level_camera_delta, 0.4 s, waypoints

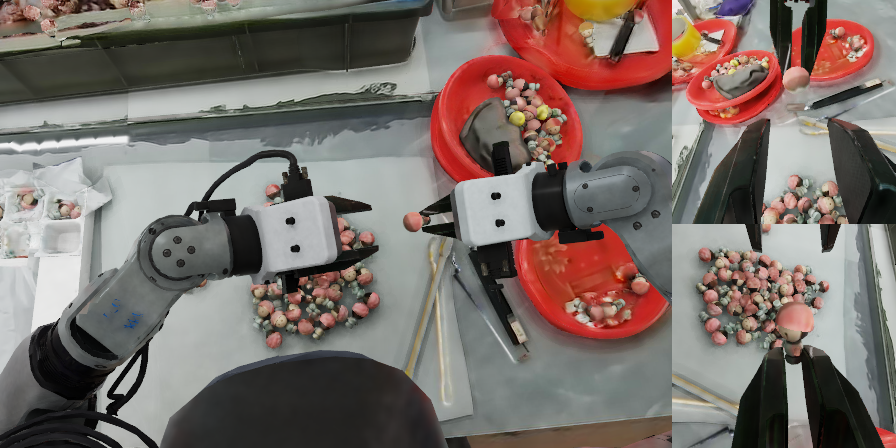R 91 515 165, -76 65 7, -14 -26 96, 8. L 25 497 148, 88 41 23, 14 24 -96, 31. Camera 675, 0 95 30, 100 0 0

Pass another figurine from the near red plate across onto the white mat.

R493496499500499502492 L507494502502501499501
